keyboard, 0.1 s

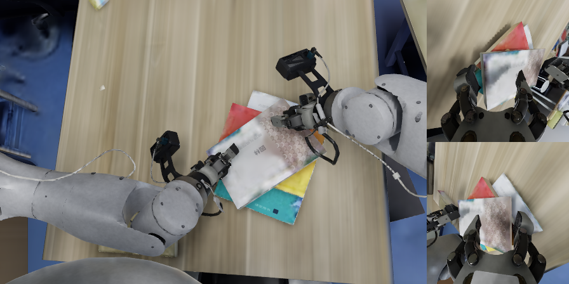R -22 753 234, -61 75 26, 76 46 46, 74. L -171 765 144, 21 81 55, 74 -49 45, 80. Camera 851, -23 94 23, 97 24 0

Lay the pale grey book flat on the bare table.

R> a2 f1 s1 L> d2 f1 w2
